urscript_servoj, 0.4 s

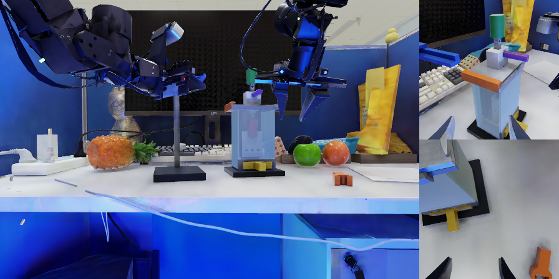R joints 17 107 92 -42 7 19, 471 -187 138, 53 3 -85, -6 -100 -8, 36. L joints -25 110 63 44 23 3, 476 18 200, 67 -74 -6, -74 -68 0, 41. Camera -38 -13 99, 100 0 -2, 0 -100 -1
servoj([0.2916, 1.8689, 1.6053, -0.7270, 0.1207, 0.3264]) # right
rq_move(149) # right
servoj([-0.4349, 1.9172, 1.0990, 0.7618, 0.4036, 0.0572]) # left
rq_move(135) # left

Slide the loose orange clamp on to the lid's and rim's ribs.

servoj([0.1714, 2.0714, 1.8659, -1.1068, 0.0048, 0.3198]) # right
rq_move(152) # right
rq_move(134) # left
